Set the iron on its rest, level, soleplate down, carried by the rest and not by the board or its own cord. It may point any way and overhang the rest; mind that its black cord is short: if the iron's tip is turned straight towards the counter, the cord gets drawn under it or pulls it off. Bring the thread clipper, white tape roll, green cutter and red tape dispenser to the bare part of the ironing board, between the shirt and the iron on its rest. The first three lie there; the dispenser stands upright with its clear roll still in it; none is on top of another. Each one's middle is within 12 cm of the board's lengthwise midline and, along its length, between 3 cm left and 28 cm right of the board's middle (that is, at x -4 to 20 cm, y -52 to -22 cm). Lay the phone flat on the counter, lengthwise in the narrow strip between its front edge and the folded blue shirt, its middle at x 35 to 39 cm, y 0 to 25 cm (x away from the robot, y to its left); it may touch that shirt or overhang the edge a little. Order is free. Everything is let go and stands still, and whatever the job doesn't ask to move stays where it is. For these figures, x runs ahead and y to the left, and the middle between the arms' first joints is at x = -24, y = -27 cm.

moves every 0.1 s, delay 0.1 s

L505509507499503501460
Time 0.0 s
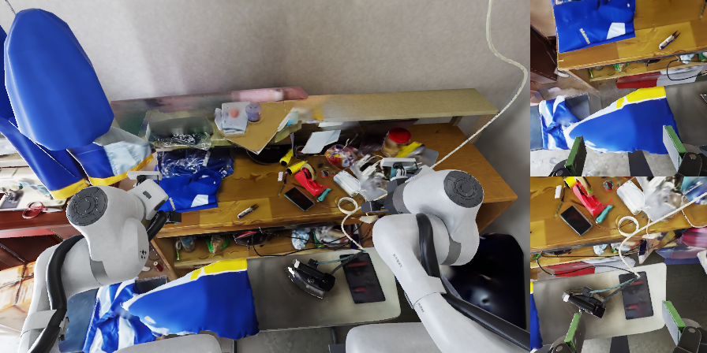C548 R580672369498587549600498507087e577630218 L419672359497588547600499507087e445629211

L511518515497506501460
L515524522496507501463
L515522523497507501474
L514520521497507501485
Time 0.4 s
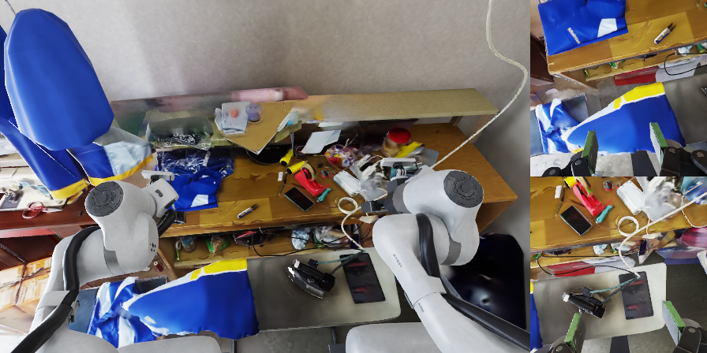C548 R580672369498587549600498507087e577630218 L423680365500590543600501498058e441622218

L514521520497508501495
L514522521497508501500
L514522522497507501500
L514522521496507501500
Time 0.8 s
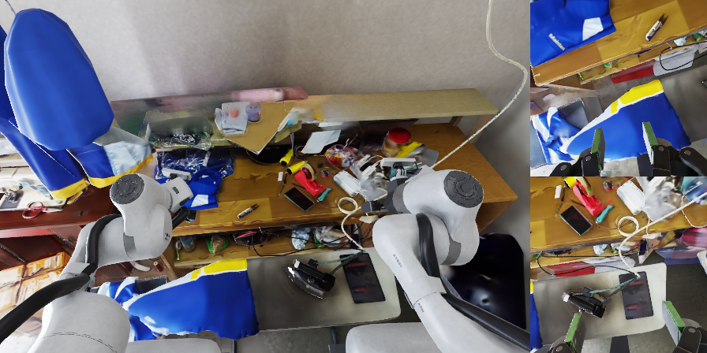C548 R580672369498587549600498507087e577630218 L428688372502592540599503488048e437615228

L514522522496507501500
L514521522497507501500
L514522521497508501500
L514522520497508501500
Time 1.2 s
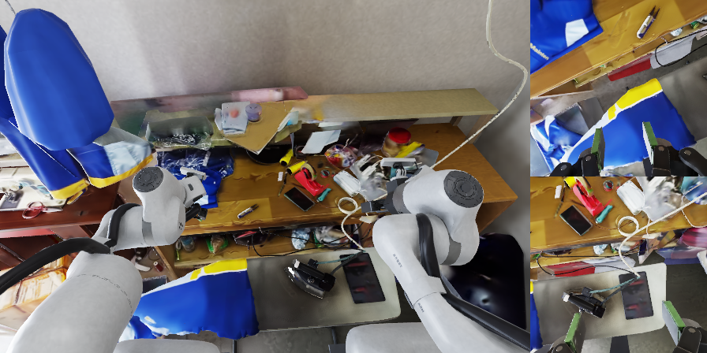C548 R580672369498587549600498507087e577630218 L435699381504594533597504476048e435607245

L514522521497507501500
L514521522497507501500
L514522522496507501500
L514522522496507501500
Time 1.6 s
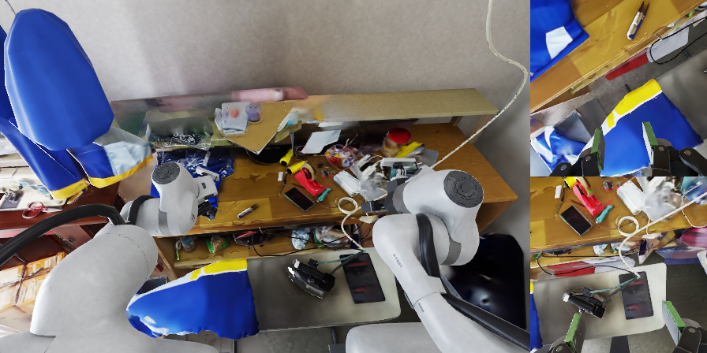C548 R580672369498587549600498507087e577630218 L440709389505596528594505466048e435603261

L514522521497508501500
L515522521497508501500
L514522521497507501500
L514522522496507501500
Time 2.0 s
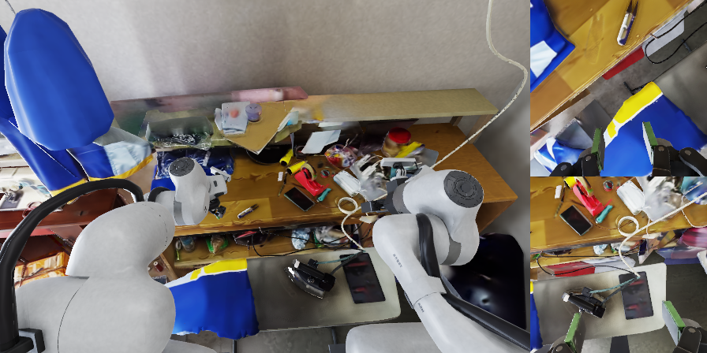C548 R580672369498587549600498507087e577630218 L446718397506597522589505455048e436602277

L514522522496507501500
L514522521496507501500
L515522521497508501500
L515522521497508500500
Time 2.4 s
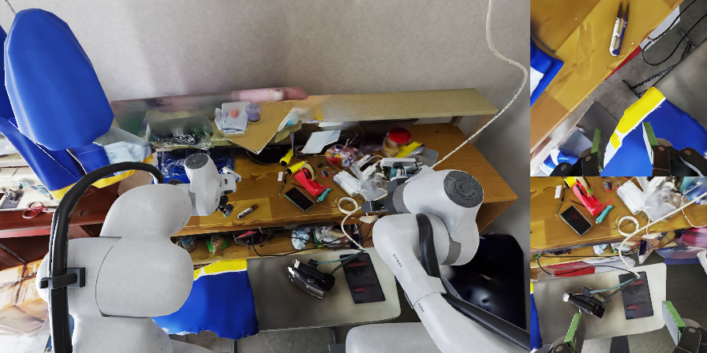C548 R580672369498587549600498507087e577630218 L452728405506599516584504445048e440605293

L514522521497507500500
L514522521496507501500
L515522521496507502500
L515521522496507501500
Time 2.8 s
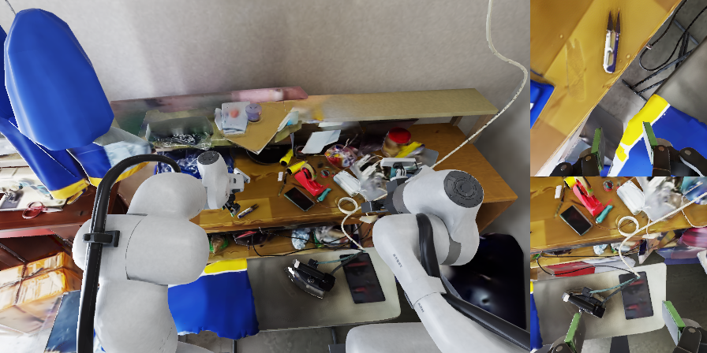C548 R580672369498587549600498507087e577630218 L458738413506599510577502437048e443611307

L515521522496508501500
L515520523497508502500
L515519523497507502500
L509512514498504502500
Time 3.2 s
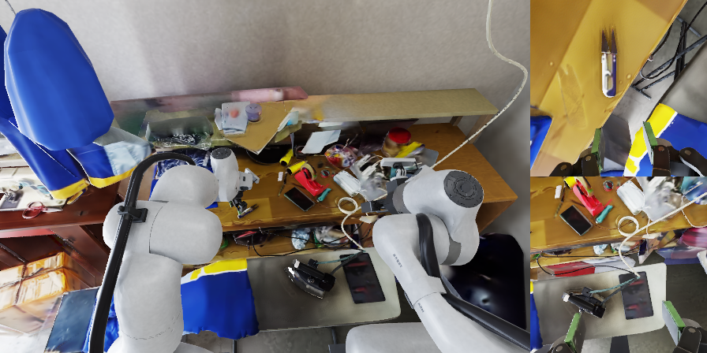C548 R580672369498587549600498507087e577630218 L464747422505600505570500428048e447618319

L507509512498504501500
L507507512499504502500
L510511514499504502500
L507510510499503501500
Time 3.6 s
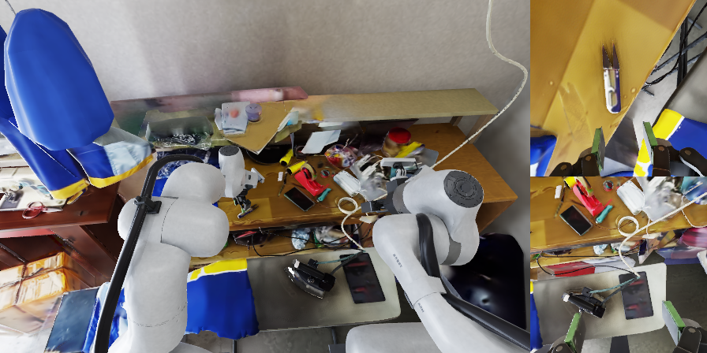C548 R580672369498587549600498507087e577630218 L468751427503600502565500424048e449623325

L504505507499502501500
L503502507499502501500
L505504507
L505506506499502501500
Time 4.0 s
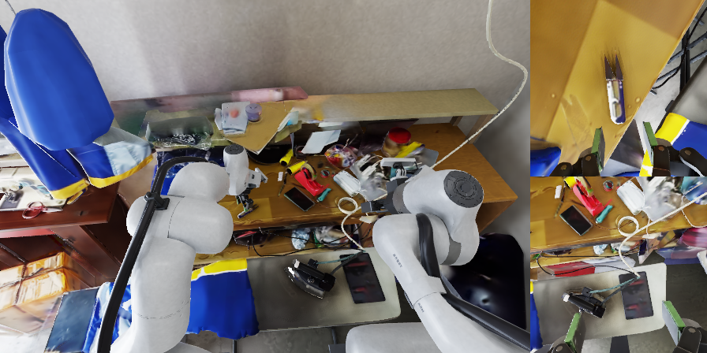C548 R580672369498587549600498507087e577630218 L470754430501600501563500422048e450627329

L503504506
L504503506499502501500
L504504506
L503503504
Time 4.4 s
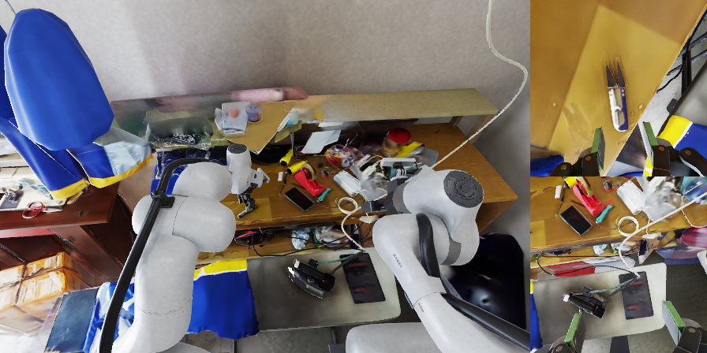C548 R580672369498587549600498507087e577630218 L471755432500600500561499421048e451630331

L501501502
hold
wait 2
L499510500
L499520500
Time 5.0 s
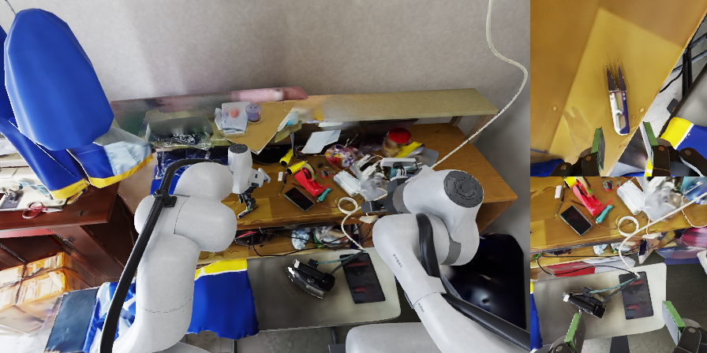C548 R580672369498587549600498507087e577630218 L472756433500600500561499420048e452631332

L499518501
L500514502
L500510501
L499513500
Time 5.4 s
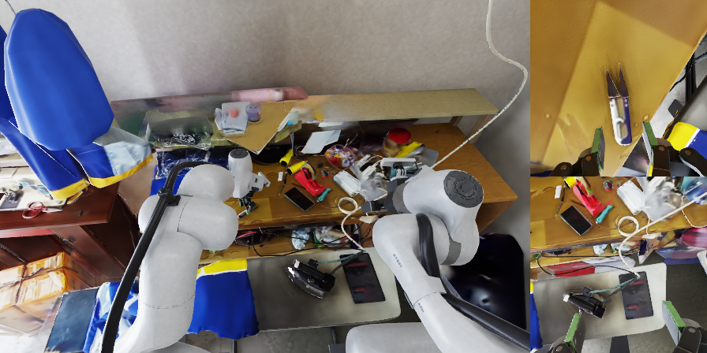C548 R580672369498587549600498507087e577630218 L471763432500600499561500421048e452634334

L500513502
L500508502
L500507501
L500505501
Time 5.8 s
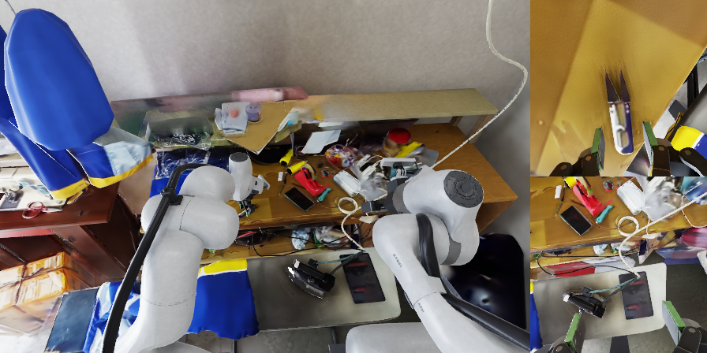C548 R580672369498587549600498507087e577630218 L471767432500600499561499421048e452636336

L501505501
L501506501
L500509501
L500508502
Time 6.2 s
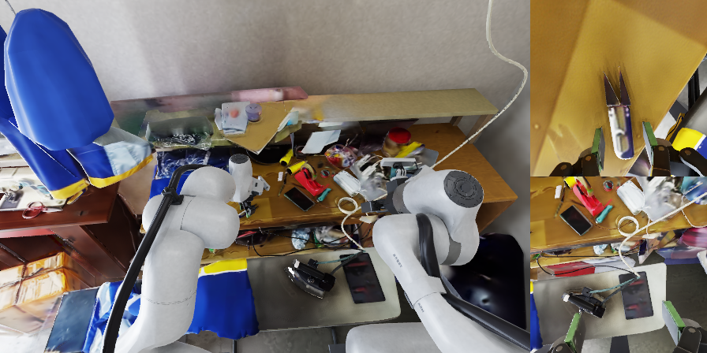C548 R580672369498587549600498507087e577630218 L471769432500600499561499421048e452637336

L500503502
hold
hold
hold
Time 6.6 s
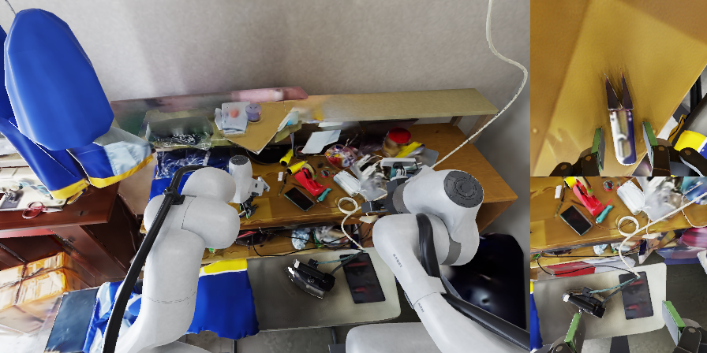C548 R580672369498587549600498507087e577630218 L471771433500600500561500421048e452638337

hold
L500500500500501500460
L500500500500501500460
L500500500500500500460
L500500500500500500466
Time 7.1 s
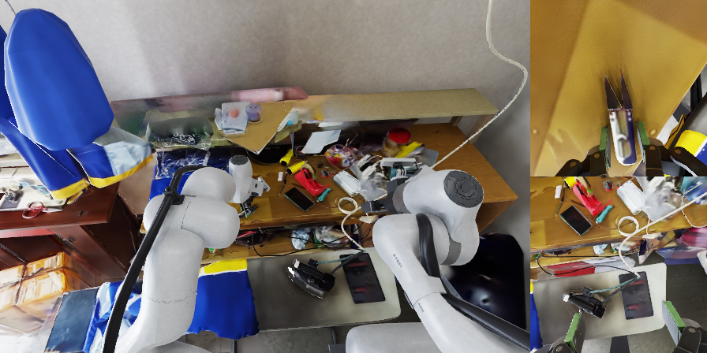C548 R580672369498587549600498507087e577630218 L471771433500600500560500420029e452638337

L501501499500500500475
L501501499500500500475
L501492499500500500475
L501482499
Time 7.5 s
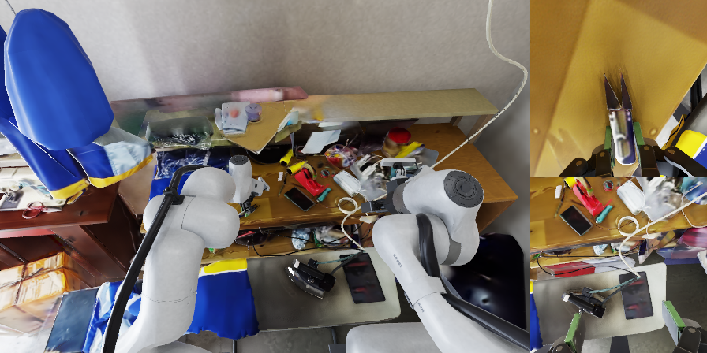C548 R580672369498587549600498507087e577630218 L471770433500600500560500420025e452637337

L499475500
L498476500
L498490500
L499498500
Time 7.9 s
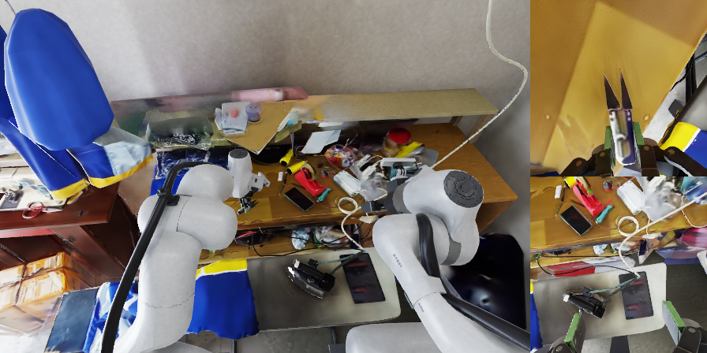C548 R580672369498587549600498507087e577630218 L471762433500600499560499420025e452634334

hold
hold
hold
hold
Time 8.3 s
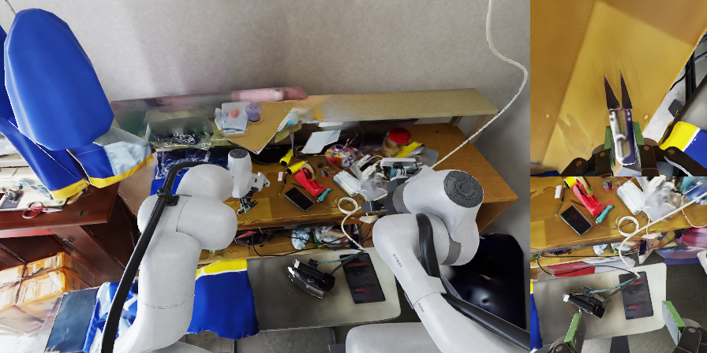C548 R580672369498587549600498507087e577630218 L471762433500600500560499420025e452633334

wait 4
L501500487500496500490
L502500474500492500490
L503499464500490500490
L503499465501489500490
L502500466501490500490
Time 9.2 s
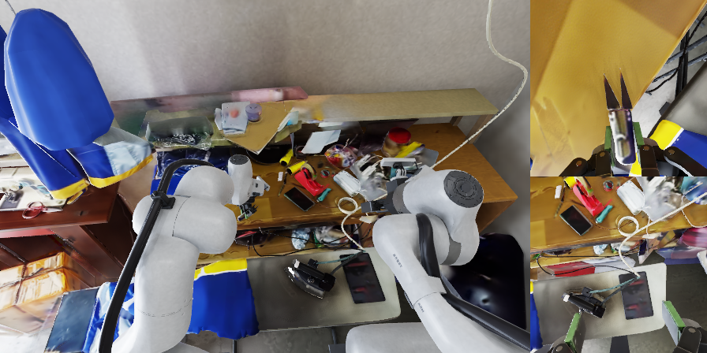C548 R580672369498587549600498507087e577630218 L472762422500600499569500428025e452628329

L502501465500490500490
L502500465500489499490
L502499467500490499490
L502500466501490500490
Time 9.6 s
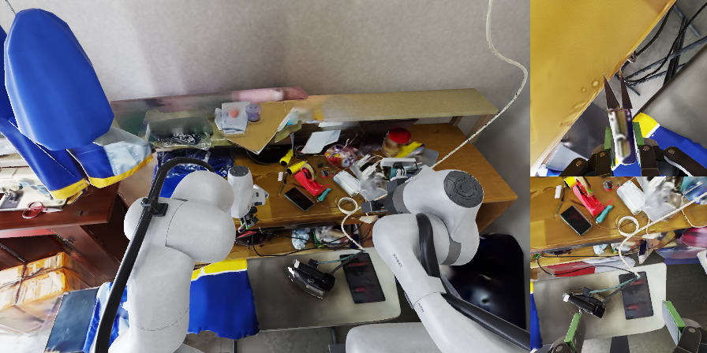C548 R580672369498587549600498507087e577630218 L472762408500600499580500440024e453621321

L502500465500489500490
L503500465500490500490
L502500466500490500490
L504502467501489500490
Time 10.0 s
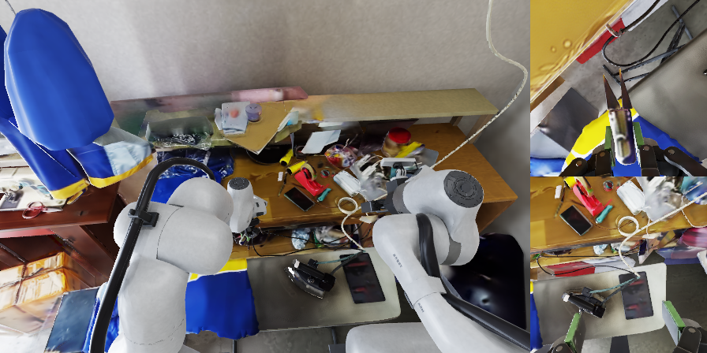C548 R580672369498587549600498507087e577630218 L473762394500600499588500453024e453616314

L506504466501489500490
L507505467500489500490
L507506468500489500490
L509507469500489500490
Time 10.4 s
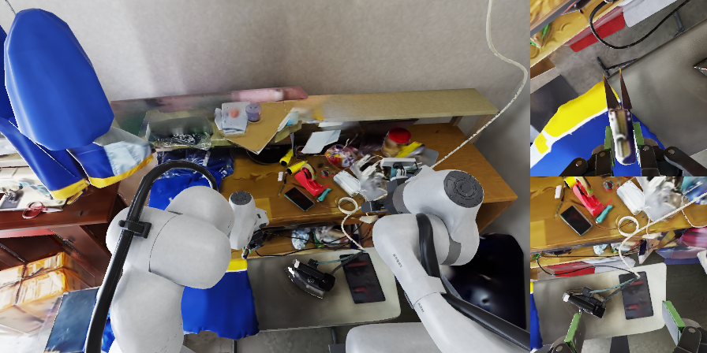C548 R580672369498587549600498507087e577630218 L476764380500600499595500468024e453612308

L511509469501489500490
L512510470501489500490
L513511471501489499490
L513513472500489499490
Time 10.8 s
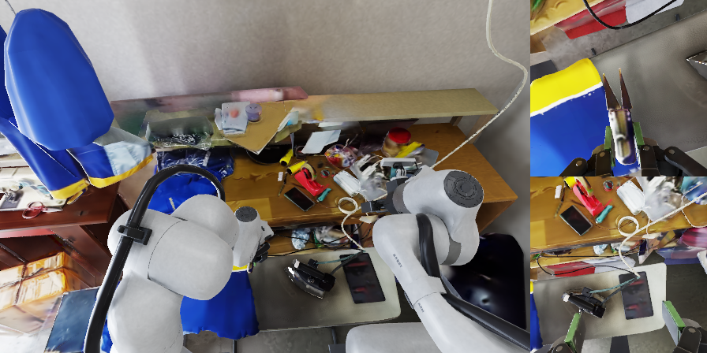C548 R580672369498587549600498507087e577630218 L480768368500600500599500484024e455611304

L515514474500489500490
L517516475500489500490
L518517476500490500490
L516517477500490500490
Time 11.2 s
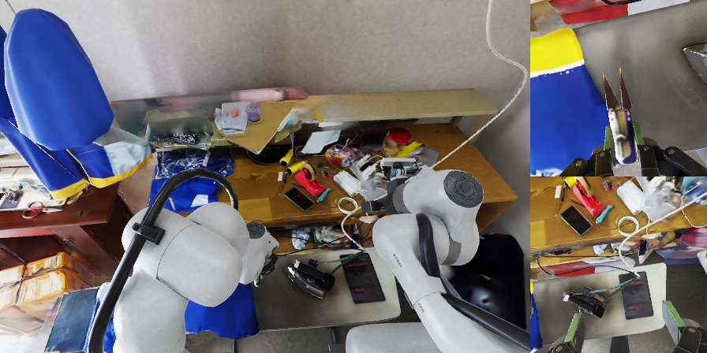C548 R580672369498587549600498507087e577630218 L487773357500600500600500501024e460612304

L517517478500489500490
L519517477501489500490
L518518476501490500490
L517518476500490500490
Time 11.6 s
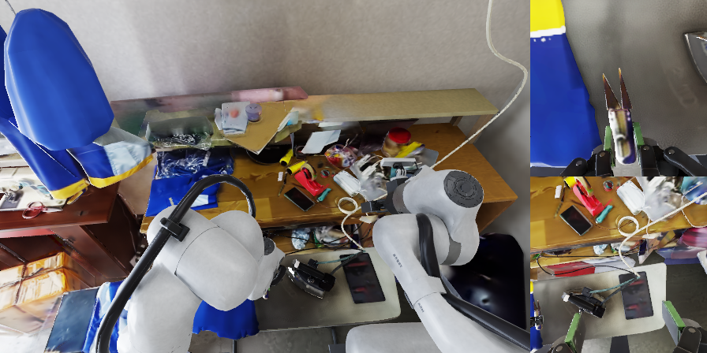C548 R580672369498587549600498507087e577630218 L494780347499600500599501516024e468616305

L516518478500489499490
L510511488500494499490
L507512492500497500490
L506514493500496500490
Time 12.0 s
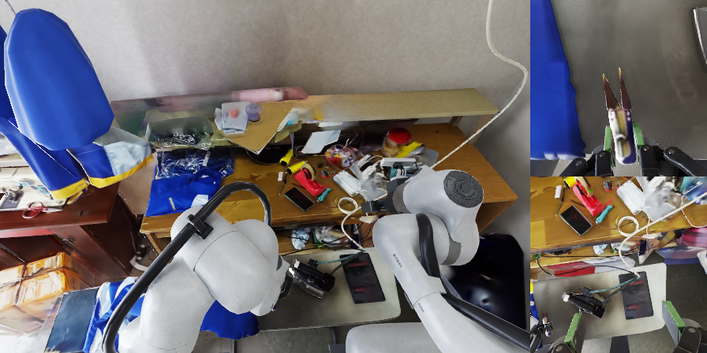C548 R580672369498587549600498507087e577630218 L499786339500600500596500528024e475620307

L508518491500496500490
L505512494
L502509499
L500508501
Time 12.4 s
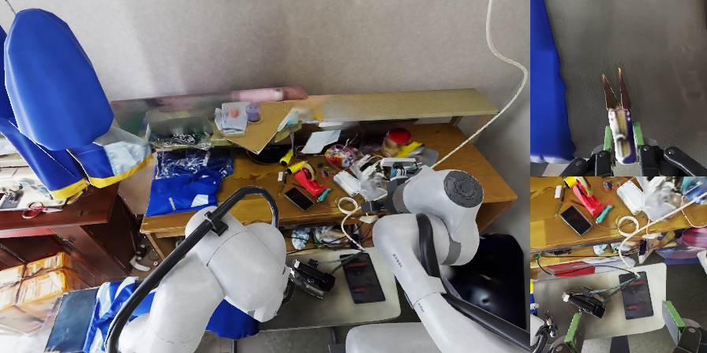C548 R580672369498587549600498507087e577630218 L501792337500600500595500531024e479625310

L500511500
L501510500
L501505500
L500505500
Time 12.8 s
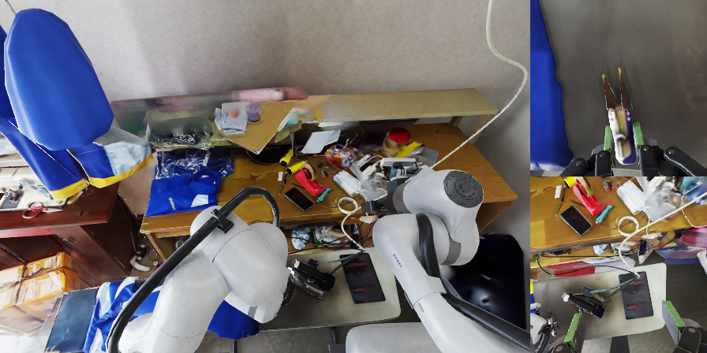C548 R580672369498587549600498507087e577630218 L501795337500600500595500531024e481627312

L500506501
L501508500
L501506500
L500503500
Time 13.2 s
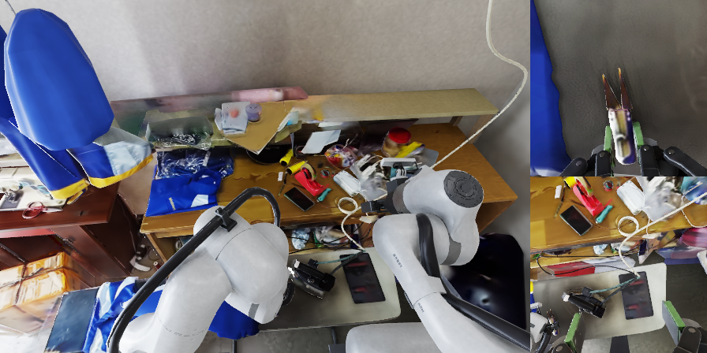C548 R580672369498587549600498507087e577630218 L501797337500600500595500531024e481629314

hold
hold
hold
hold
hold
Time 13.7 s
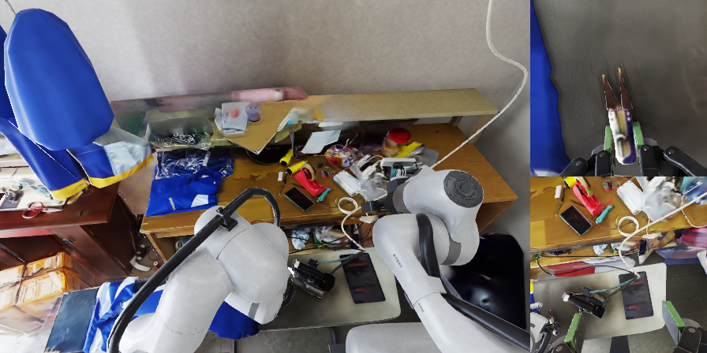C548 R580672369498587549600498507087e577630218 L501798337500600500595500531024e482630314

hold
hold
hold
R500510507498499500460 L500500500500500500523
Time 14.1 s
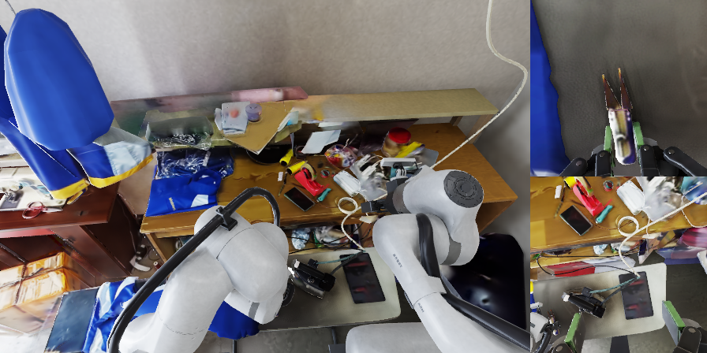C548 R580672369498587549600498507087e577629218 L501798337500600500595500531024e482630314

R500521515497499500460 L500500500500500500523
R500529523496499500460 L500500500500500500523
R500528523496499499461 L500500500500500500515
R501525520496498499471 L500485500500500500506
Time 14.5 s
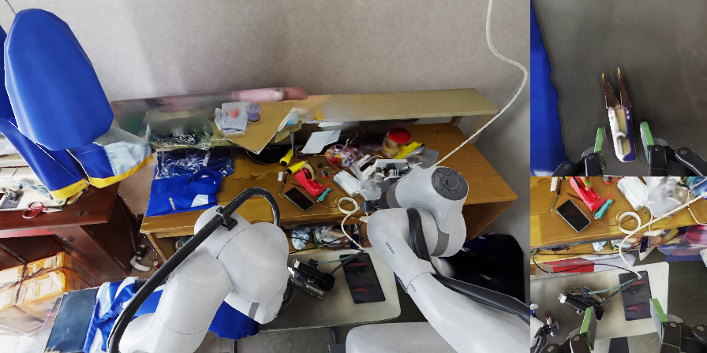C548 R580681375498589545600499508060e577622226 L501798337500600500595500531045e481629313

R501524520496498499480 L500470501
R500515513498499500490 L498472499
R500511511498500500500 L494475502
R500511509498500500500 L490477508501501501500
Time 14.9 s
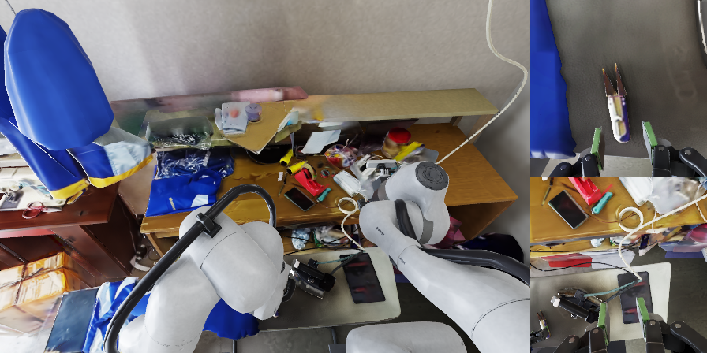C548 R580690381498592540599498510036e578614238 L501788337500600500595500531048e476621307

R500518513497499500500 L488466512502502501500
R500513512 L492474505
R500510510498499500500 L490479504500502501500
R500512510 L487477509501502501500
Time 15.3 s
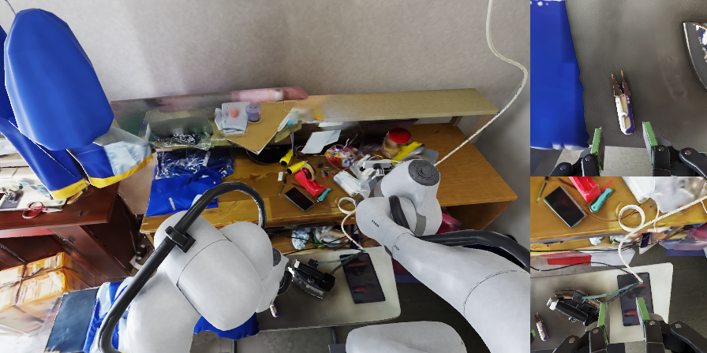C548 R580695385498593537599498511036e578610246 L497778341500600502596500529048e469613299

R499518514497499500500 L485466512501502501500
R500513511 L490475504
R500513512498499500500 L487481503501501501500
R500517514497499500500 L482480505502502501500
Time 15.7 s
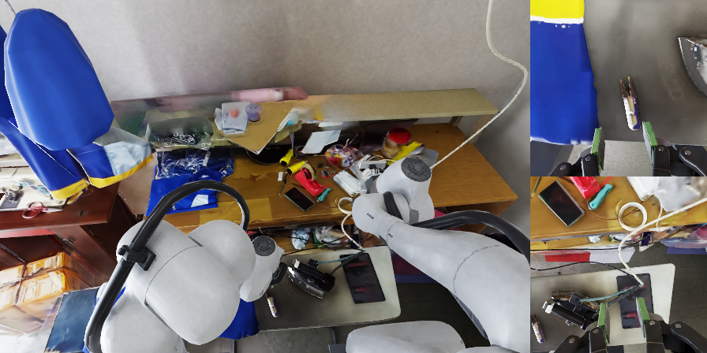C548 R580701389498594534599498512036e578606254 L493768346499600503596500526048e459608292

R499519515497499500500 L483479504
R499519518497499500500 L481479502500501500500
R500520517497499500500 L479481503501502501500
R501528520496499500500 L473477503501502500500
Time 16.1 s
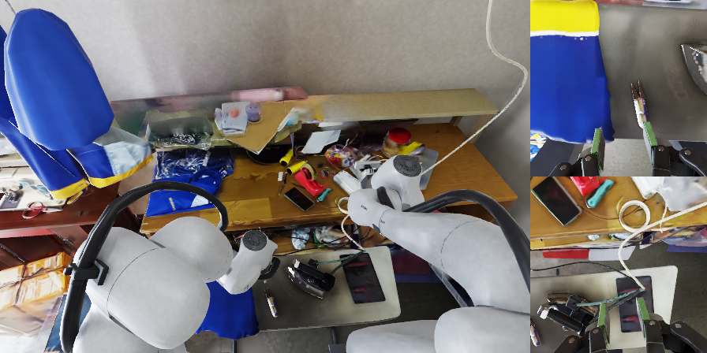C548 R580709395498595530599498514036e578603266 L485760348499600505597500524048e446604288

R500529523496499500500 L470476503501502500500
R500526522496498500500 L471479501
R500525522496498500500 L473480502501502501500
R500527521495499500500 L473478502501503500500
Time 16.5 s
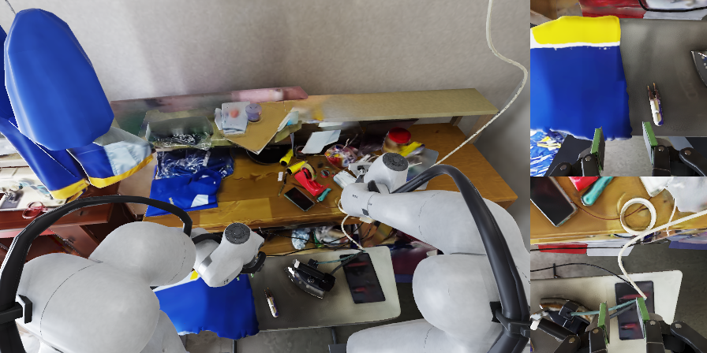C548 R581721403498597523599498516036e577602284 L474751350498600507598500521048e429603279

R500528522495499500500 L472478502502502500500
R500526522496499500500 L472479501501502500500
R500526521496499500500 L473480501501502500500
R500526521496498499500 L473480502501502500500
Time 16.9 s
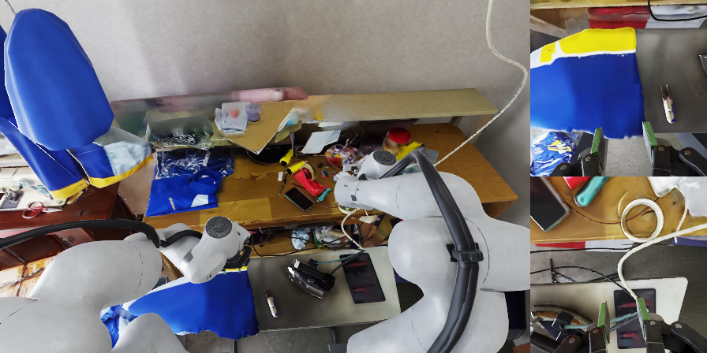C548 R581732411498599517598499517036e574605302 L462741352498600510598500518048e416605266

R500527522496498499500 L472479502501502500500
R500526523495499500500 L472479501501503500500
R499525523495499500500 L473479502e476517469
R500523525496499500500 L473480502501502500500e478518471
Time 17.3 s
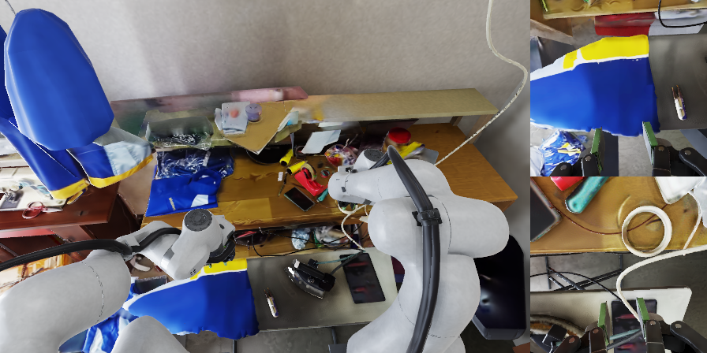C548 R581742418499599511598499519036e571610315 L452734354499599512599500515048e408609254

R500523525496499500500 L474480502501503500500
R501522526495498500500 L473480502
R500520528495498499500 L473480502501502500500
R499518528496499499500 L474479503501503500500
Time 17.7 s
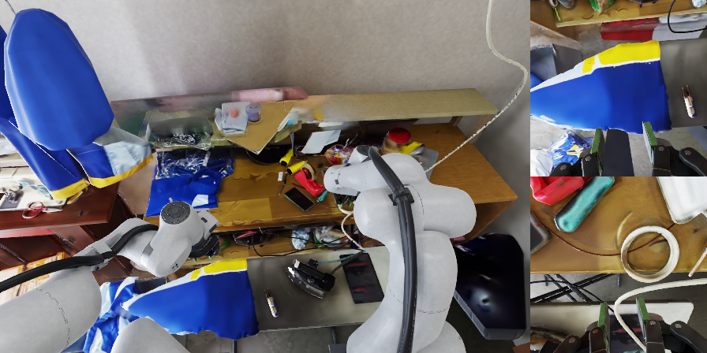C548 R581753430500600504598499522036e569620330 L439724356499599514599500512048e401617242

R500516525496499500500 L475480502501503500500
R501509514 L484489500
R501502505 L488491500
R499499499 L489491501500501500500
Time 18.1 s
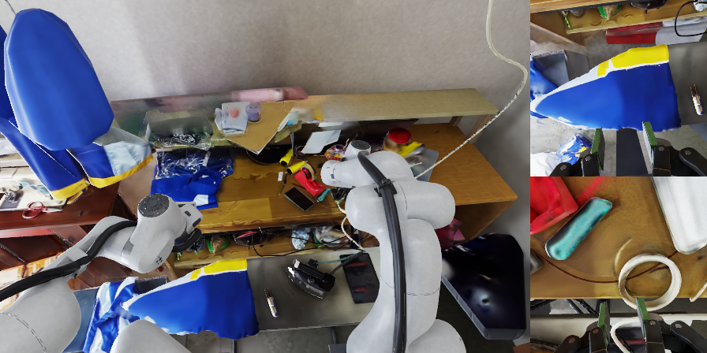C548 R582758438500600500597500523036e569628339 L430717357499599516600500509048e399622234

R498499499 L485488502501502500500
L490492499
L494496499
L494496500
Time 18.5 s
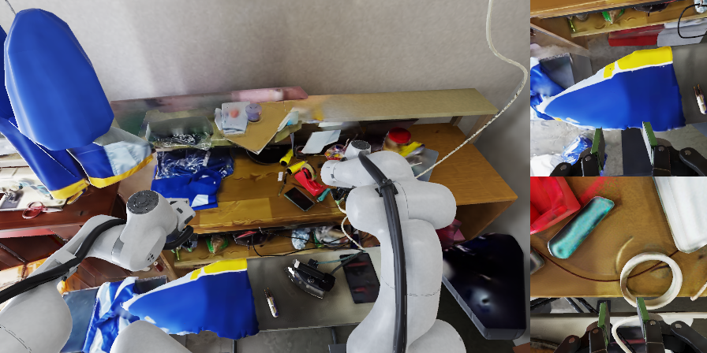C548 R581758437500600500597500523036e569628339 L425713358499599517600500507048e399623232

L493495501
L495496500e493507497
L496496499500501499500e492508497
L497496499
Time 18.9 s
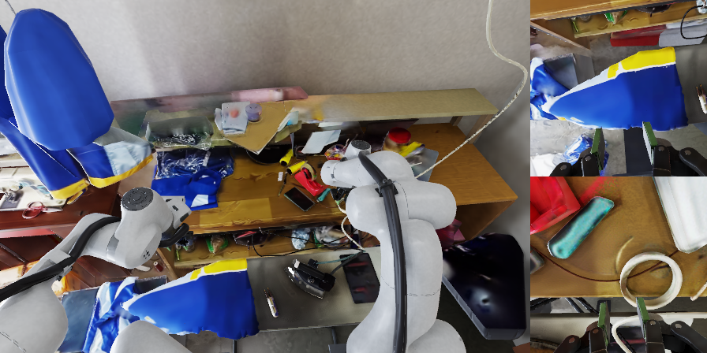C548 R581758437500600500597500523036e569628339 L422711358498599517600500507048e398624232

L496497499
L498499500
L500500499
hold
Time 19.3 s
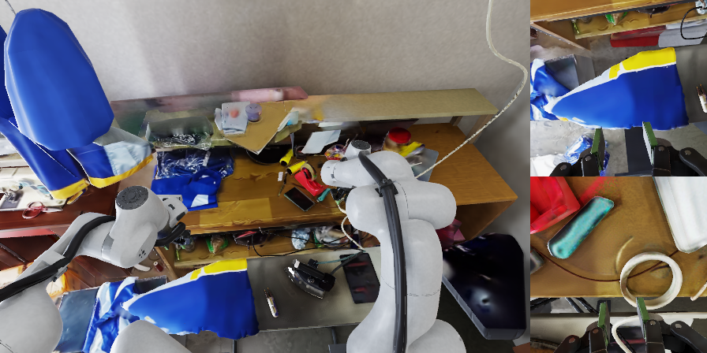C548 R581758437500600500597500523036e569628339 L420709358499598517600500507048e397626231

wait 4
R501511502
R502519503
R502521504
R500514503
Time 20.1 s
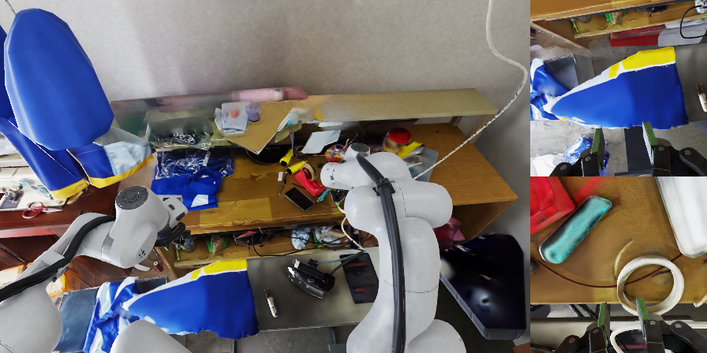C548 R582763438500600499597500523036e569630341 L420709358499599517600500506048e397626231

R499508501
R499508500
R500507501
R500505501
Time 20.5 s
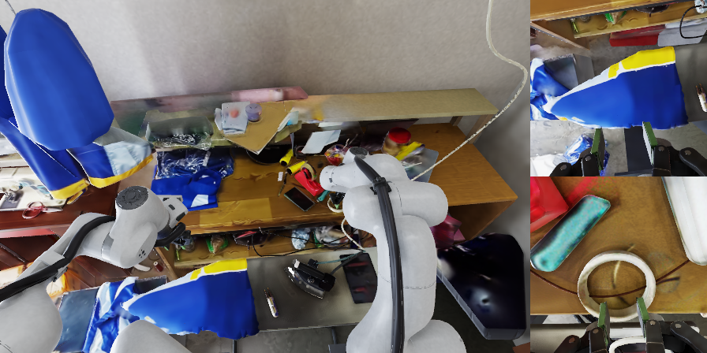C548 R582767439500600500597500523036e569633343 L420709358499599517600500506048e397626231

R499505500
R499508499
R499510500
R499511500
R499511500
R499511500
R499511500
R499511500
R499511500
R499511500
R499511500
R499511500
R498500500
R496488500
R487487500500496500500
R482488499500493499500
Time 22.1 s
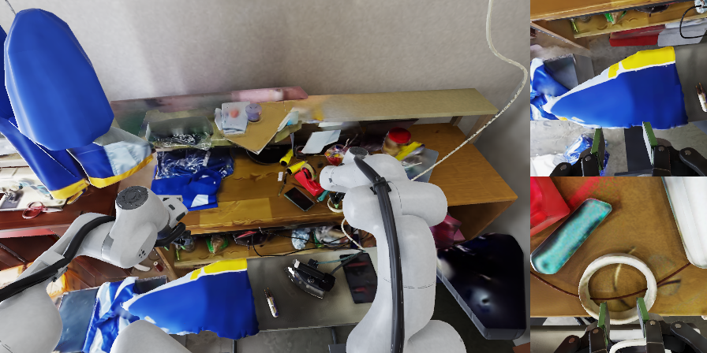C548 R581766439500600500597500524036e569633343 L420709358499599517600499506048e397626231

R483496498500493499500
R491500498500495499500
R494498499500496500500
R493498499500497500500
